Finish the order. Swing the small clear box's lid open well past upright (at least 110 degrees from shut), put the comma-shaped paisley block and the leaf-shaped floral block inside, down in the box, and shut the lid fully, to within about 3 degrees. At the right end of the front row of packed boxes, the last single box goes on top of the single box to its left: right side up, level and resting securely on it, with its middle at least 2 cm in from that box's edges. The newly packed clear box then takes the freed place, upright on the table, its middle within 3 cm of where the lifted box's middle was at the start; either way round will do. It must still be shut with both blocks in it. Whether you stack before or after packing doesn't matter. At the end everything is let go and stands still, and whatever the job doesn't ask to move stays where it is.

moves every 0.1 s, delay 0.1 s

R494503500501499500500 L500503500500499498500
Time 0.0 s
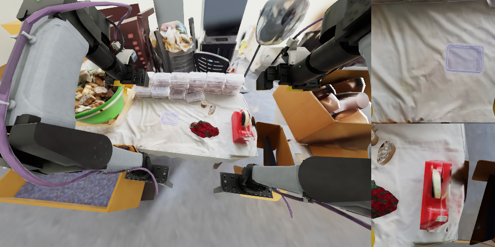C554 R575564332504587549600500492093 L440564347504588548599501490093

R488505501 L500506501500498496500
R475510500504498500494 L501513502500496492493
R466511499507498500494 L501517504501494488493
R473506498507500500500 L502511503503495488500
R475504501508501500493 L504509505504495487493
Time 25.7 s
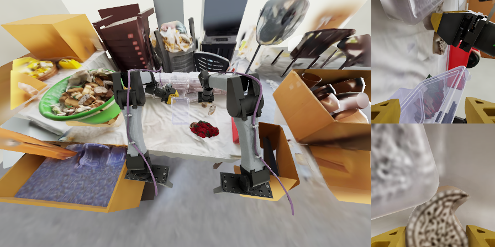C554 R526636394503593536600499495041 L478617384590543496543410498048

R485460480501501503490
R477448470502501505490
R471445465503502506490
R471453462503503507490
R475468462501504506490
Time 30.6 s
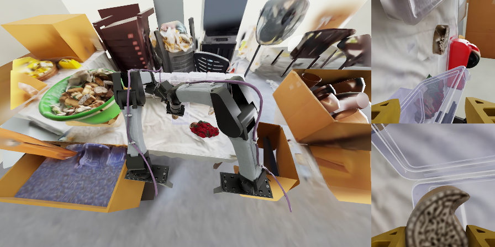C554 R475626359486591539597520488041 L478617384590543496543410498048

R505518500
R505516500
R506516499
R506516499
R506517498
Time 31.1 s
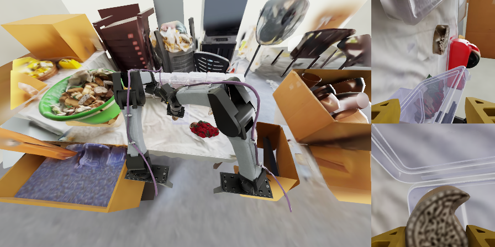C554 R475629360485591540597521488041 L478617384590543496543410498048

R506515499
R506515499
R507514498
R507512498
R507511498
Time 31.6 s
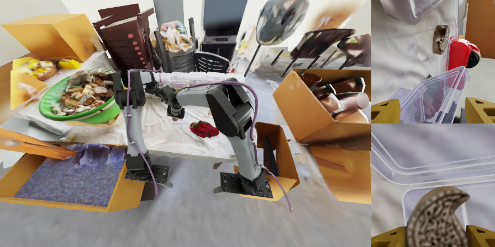C554 R474632360485591540597521488041 L478617384590543496543410498048

R507509498
R507509498
R507509498
R506508498
R503505498
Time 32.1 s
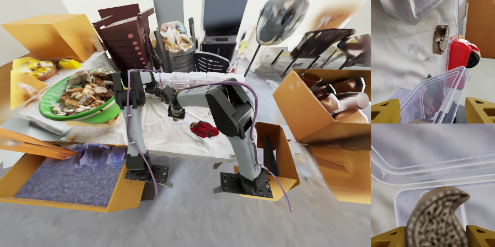C554 R476633360486591539597520488041 L478617384590543496543410498048

R501503498
R499501498
hold
hold
hold
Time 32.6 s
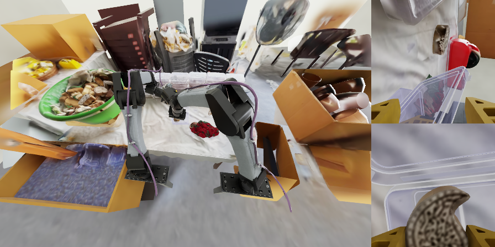C554 R476634360487591538597519489041 L478617384590543496543410498048

R499500499500499500514
R500500500500500500505
hold
R500500500500500500495
hold
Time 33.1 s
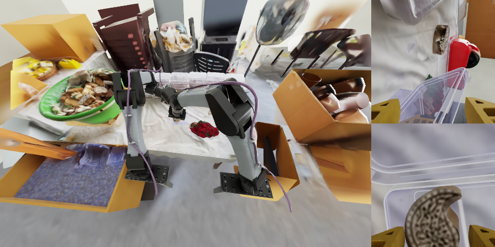C554 R476634359486591538597519489045 L478617384590543496543410498048

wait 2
R500496500
R500492499
R505481500500502500500
R510470501500503499500
R522463504500507498500
R531455510501510498500
R534454511502512498500
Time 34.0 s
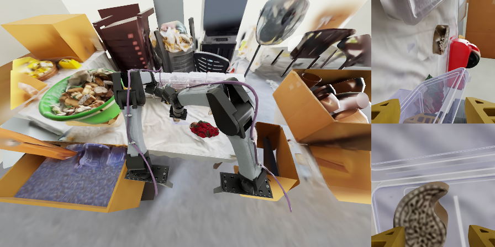C554 R480633359490593535598515486045 L478617384590543496543410498048

R539457513503513498505
R542463512503513497505
R546468512502513496500
R535472509503510497500
R536475508503511496500
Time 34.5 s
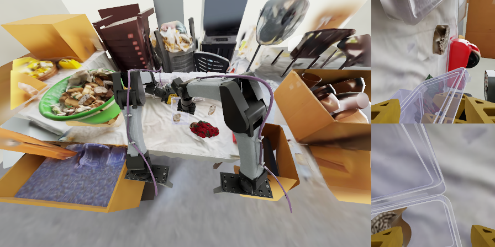C554 R494626364498594534595511473049 L478617384590543496543410498048

R538475509503511496500
R545476510503512496500
R537476508503510496500
R539478508503511496506
R540479507502511495506
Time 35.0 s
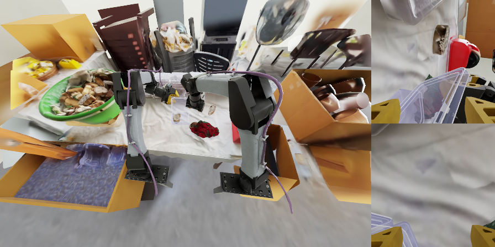C554 R508625368507594532592507461050 L478617384590543496543410498048

R545480509502512495500
R536479507503510496500
R535479508503510496500
R529479507503508496500
R528479507503508496500
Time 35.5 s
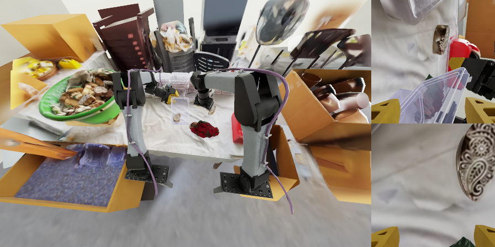C554 R521625370514595529587502451054 L478617384590543496543410498048

R525479508504507496500
R524480508504507496500
R519481506503506497500
R515482505503505497500
R514483505503505497500
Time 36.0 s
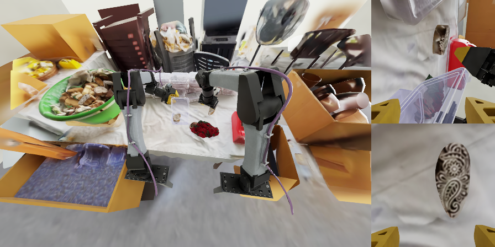C554 R528624372518594528584500446054 L478617384590543496543410498048

R514485504503505497500
R514485505503505497500
R515486505503505497500
R513486505503504497500
R510487503503503497500
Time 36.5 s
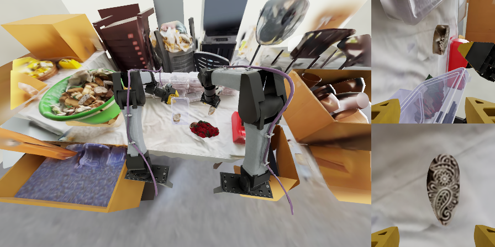C554 R532623373520594527582499443054 L478617384590543496543410498048

R507487503502503497500
R505487502502502497500
R505487502502502498500
R505489502502502498500
R504490502502502498500
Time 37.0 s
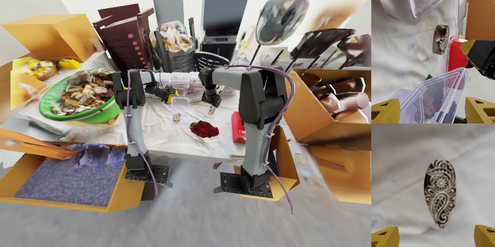C554 R533622374521594528582499442054 L478617384590543496543410498048

R504491501502502499500
R503494501
R501496500
R500496500
R500496500
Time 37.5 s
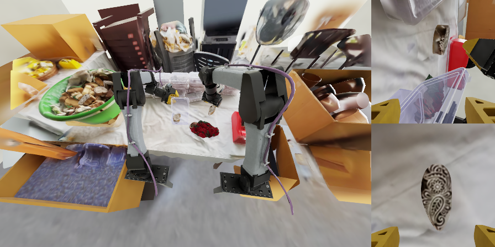C554 R534621374523593528581498441054 L478617384590543496543410498048

R499496500
R499496500
R499496500
R500497500
hold
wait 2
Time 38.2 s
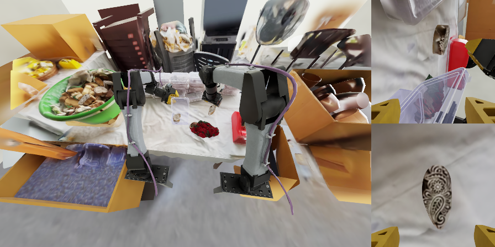C554 R534620374523593529581499441054 L478617384590543496543410498048

R500502499
R500502499
R500502499
R500502499
R500502499
R500502499
R500502499
R502506502
R505510505
R508520510
R508528513499498500500
R505529511
R501535509498497499500
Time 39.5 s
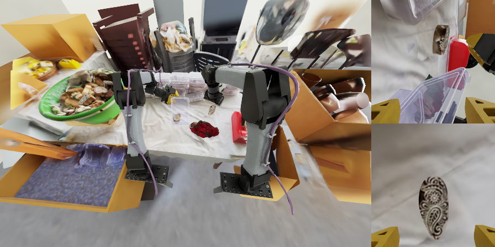C554 R537621377523592530580500440054 L478617384590543496543410498048

R498536506497497500500
R498535505497497500500
R498531505498498500500
R498529504
R497527503
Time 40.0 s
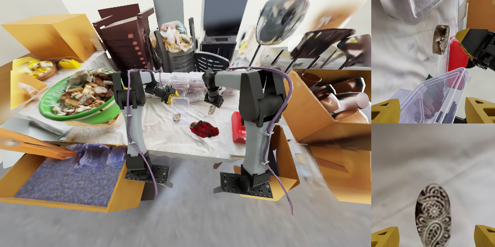C554 R538627378523592531580499441054 L478617384590543496543410498048

R497527502497498500500
R497527502497498500500
R498528501497498500500
R498528500497498500500
R498525500497498500500
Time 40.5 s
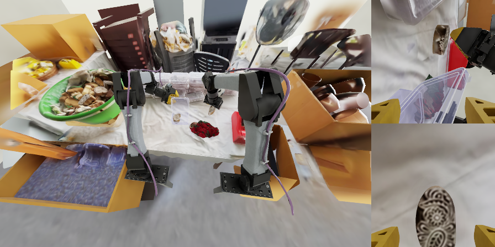C554 R538631379523592531581500441054 L478617384590543496543410498048

R498522501497499500500
R498520500497499500500
R498519500497499500500
R498518500497499500500
R498519500497499500500
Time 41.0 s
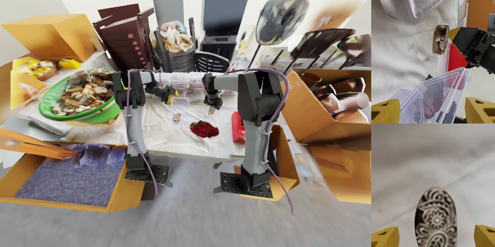C554 R538632379523592531581500441054 L478617384590543496543410498048

R498516499497499500500
R498510499
R498503500
hold
hold
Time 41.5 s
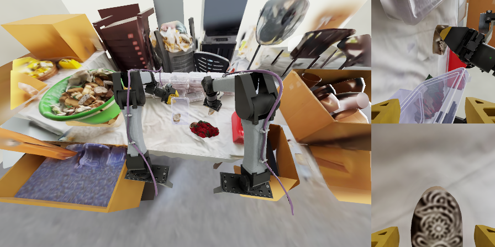C554 R538636379523593529581498442054 L478617384590543496543410498048

hold
R500499500500500500469
R500500500500500500469
R500499500500500500483
R500499500500500500491
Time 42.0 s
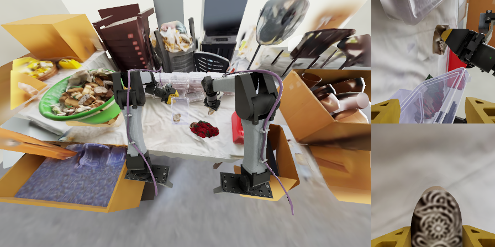C554 R538637379523593529581498442033 L478617384590543496543410498048

R500499500500500500491
R500499500500500500491
R500496500
R499493500
R494481497
R490469494
R478457488
R467448482
R460450478504501501490
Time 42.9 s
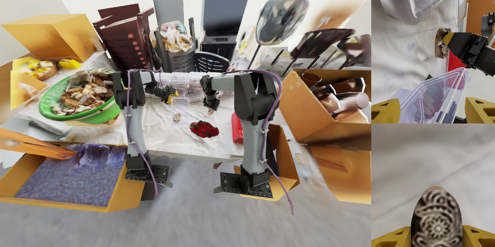C554 R534634376523594526582496443033 L478617384590543496543410498048

R461454477504502501490
R467462478504504500490
R469470480504505499490
R469473481504506499490
R467475482505505499490
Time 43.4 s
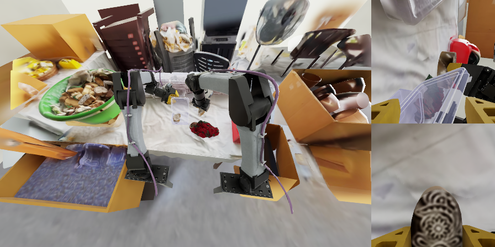C554 R517625367521594526584496445033 L478617384590543496543410498048

R465478485505505499490
R465484485504505499490
R466489487503506498490
R480496491502506497490
R484500493501506496490
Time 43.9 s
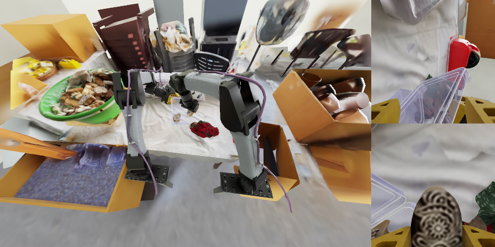C554 R499620361519594529583501445033 L478617384590543496543410498048

R487499495501505496490
R485496498502504497490
R486495497502504497490
R488495496501503497490
R493495497501503497490
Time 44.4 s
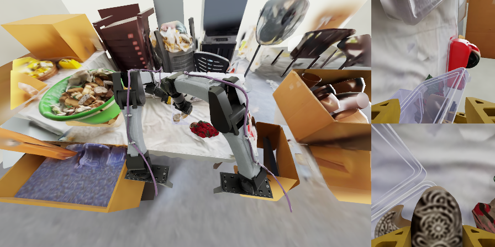C554 R491621359520594528582500443033 L478617384590543496543410498048

R497497498501503496490
R498497498501503496490
R496497499502502496490
R495496499502502497490
R495496499502502497490
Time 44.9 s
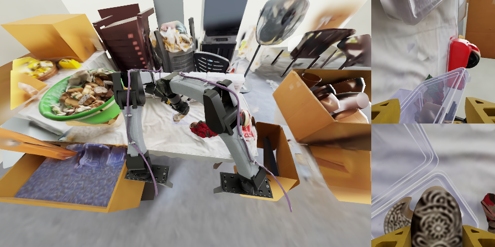C554 R487621359520594528581499442033 L478617384590543496543410498048

R498496500502502497490
R502496500502502497490
R504496499501502496490
R505496500502502496490
R504496500502502497490
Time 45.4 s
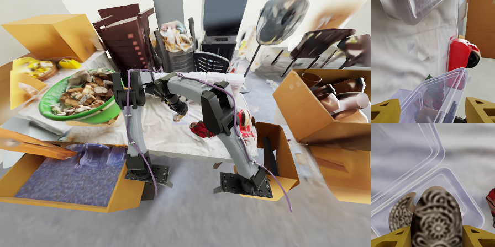C554 R485621359520594528581499442033 L478617384590543496543410498048

R504496500502501497490
R504497500502501497490
R503497500
R501498500
hold
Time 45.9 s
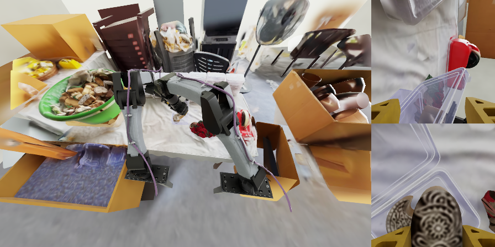C554 R486621359524593529581498441033 L478617384590543496543410498048

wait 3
R502501502
R504502504
R505507505
R505512506500499501490
R505520505
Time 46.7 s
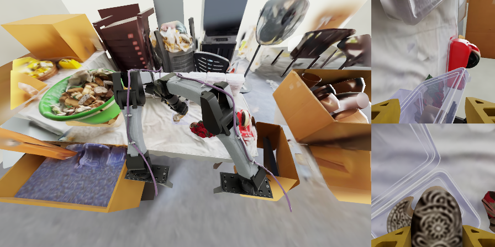C554 R486621359524593529580498441033 L478617384590543496543410498048

R504522505
R502515505
R500514505
R500514504
R502515503
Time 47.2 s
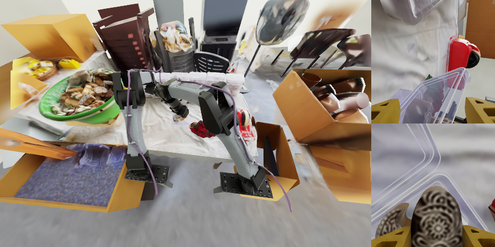C554 R487628359524593529580498441033 L478617384590543496543410498048

R502512502
R502512502
R502512502
R502513502
R502511502
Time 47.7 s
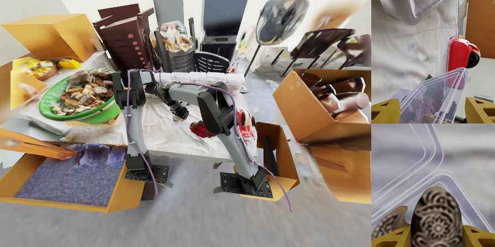C554 R486631360523592530581499441033 L478617384590543496543410498048

R503511501
R503512501
R504512500
R504510501
R504510500
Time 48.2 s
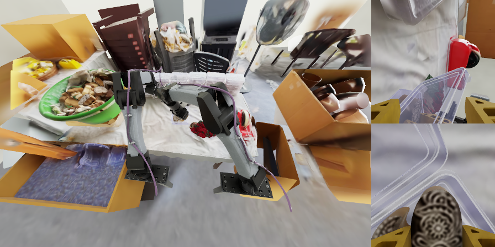C554 R486632360523592531581500441033 L478617384590543496543410498048

R504509500
R505509499498499499490
R505509499498499499490
R504508500
R502504501
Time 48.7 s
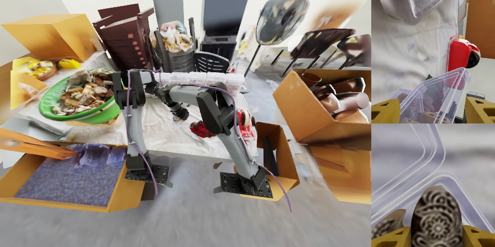C554 R487634360523592530581499441033 L478617384590543496543410498048

R500502501
hold
R499501498
R499501498
R499501498
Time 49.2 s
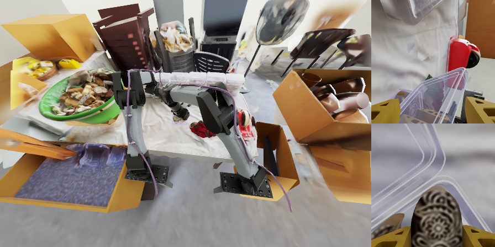C554 R487634360523592530581499441033 L478617384590543496543410498048

hold
hold
R499500499499500500514
R499500499499500500505
hold
hold
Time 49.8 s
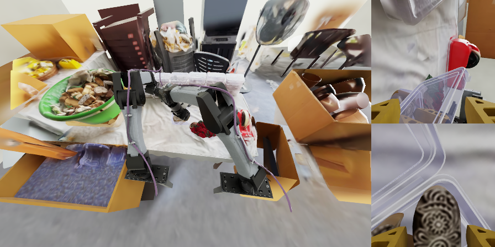C554 R487635360523593530581498441040 L478617384590543496543410498048

R499498500
R499498501
R499498501
R499494501
R500492500
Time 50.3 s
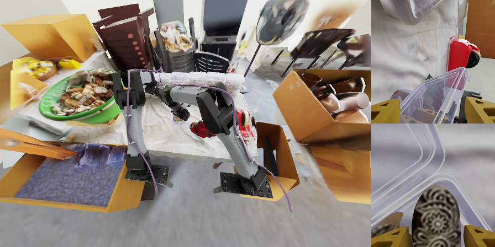C554 R487635360524593529581498441038 L478617384590543496543410498048

R500483500
R500476500
R503469500502497501500
R506466500503494501500
R515467501506488501500
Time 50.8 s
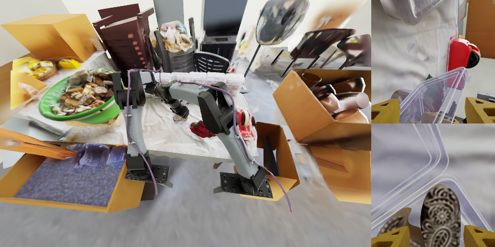C554 R487630361523593529582498442038 L478617384590543496543410498048

R522462506510483502500
R527463515514479504500
R525466526517477506500
R523473532518475506495
R520478533518474506495
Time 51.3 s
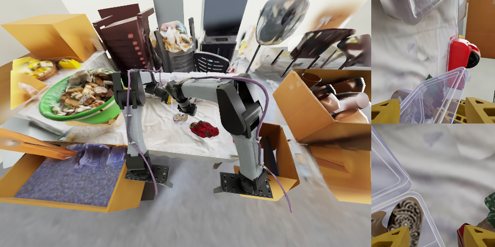C554 R499624360517591537591499460037 L478617384590543496543410498048

R516480534519473507500 L498499500500498500500
R514479534520472507500 L496498500500496500500
R513477536521471508500 L495493495500494500500
R512475537521471508500 L495484493501492500500
R511474538522471508500 L495476489503492500500
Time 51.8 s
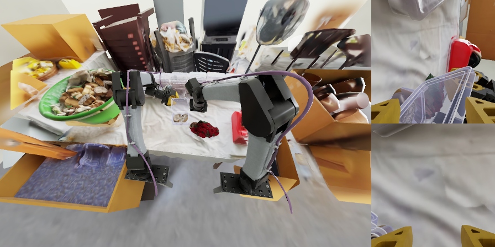C554 R512626368501587549599506487033 L478618382590543496543410502048

R510474537522471507500 L495473487504493500500
R510474536523470507495 L496477482504495500500
R510474535523470507495 L496482479503497500500
R509475535523470506500 L496489475
R508478534522470506500 L496493474
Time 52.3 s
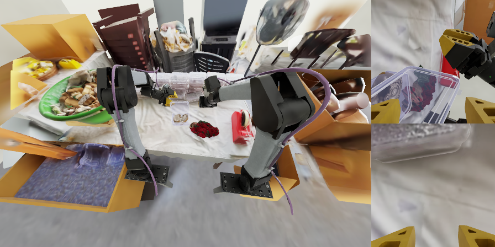C554 R522626380479579558598513517029 L477610373590543502543410503048

R507485532521469505500 L496499472
R508491532520469504500 L496502473503499500500
R507488534521469504495 L496507475504500500500
R506483536522469505495 L496510477505500500500
R504482535522469505500 L496513481505500500500
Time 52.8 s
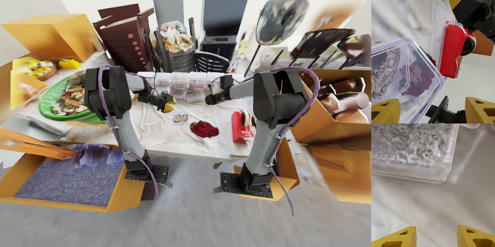C554 R531628391457569559587514547026 L477612360590543502543410506048

R504485533522469505500 L497515484505500500500
R502490530520470504500 L495511489506498500500
R500495526518470504500 L494508492506497500500
R497497520515474504500 L487497494506491500500
R495497514512477504500 L482489495506486501500
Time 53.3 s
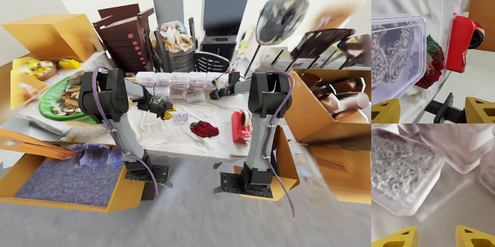C554 R536628406437555555568505573025 L476618353590543504543410507048

R493495504509483504500 L475483496504481500500
R493493500507488503500 L474482498504480500500
R494492496505492503500 L478487501502482500500
R496491499504495503500 L482491500500485499500
R497491500504496503500 L484493501500488499500
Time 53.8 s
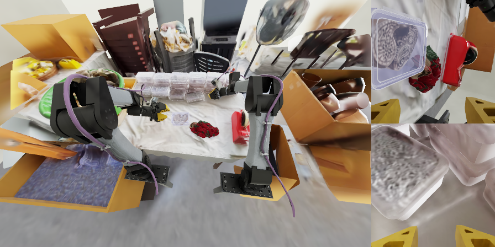C554 R536630409429551548557502582025 L467612349587543525542410513048

R497492501504497503500 L485495501500489500500
R498494501504497502500 L487496501501491500500
R500495502503498501500 L489496500501492500500
R501496502 L491497501501494500500
R501498502 L491498501501494500500
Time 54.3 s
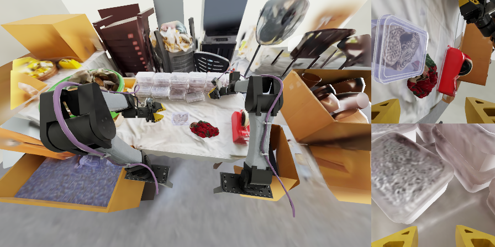C554 R535628409426548547554501584025 L462610349583543535539410518048

L491498501501494501500
L490498500501493501500
L493498501502495501500
L495500501502497501500
L497501502
